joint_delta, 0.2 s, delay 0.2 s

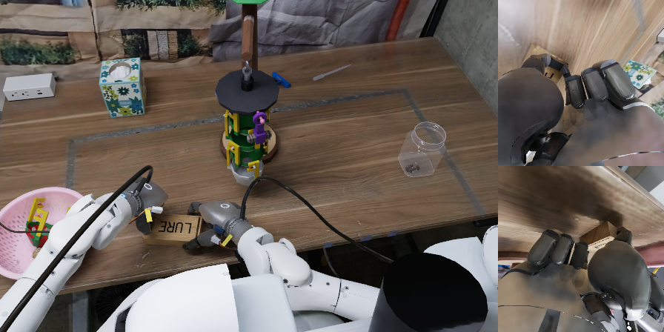R joints -54 -8 -63 -102 -59 -48 11, 398 203 9, 10 41 -91, -97 25 0, 69, tips -89 -112 234, -89 -199 235, -35 -137 137, -14 -139 133, 0 -145 126. L joints 77 66 2 -118 55 -13 -24, 425 307 41, 10 36 -93, 97 -26 0, 21, tips -79 143 214, -77 175 215, -43 145 119, -22 148 117, -5 154 112. Camera -173 166 968, 61 -11 -78, -17 -99 0

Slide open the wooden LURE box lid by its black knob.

R500500500500500500500481i500500500l500500500 L499531471585475439561479t500500500i500499500r500500500l500500500
